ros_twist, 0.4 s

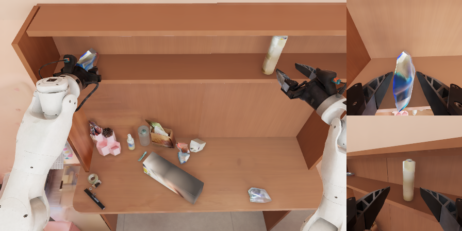R 598 -369 649, 91 41 -2, 41 -91 0, 69. L 688 289 582, 92 -5 -38, -6 -100 -1, 55. Camera -1 -2 1178, 63 -1 -78, -1 -100 1

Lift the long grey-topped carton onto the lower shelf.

right_twist: {linear: {x: 0.000, y: 0.000, z: 0.000}, angular: {x: 0.00, y: 0.00, z: 0.00}}
right_gripper: {position: 0.070}
left_twist: {linear: {x: 0.000, y: 0.000, z: 0.000}, angular: {x: -0.02, y: 0.00, z: -0.01}}
left_gripper: {position: 0.064}
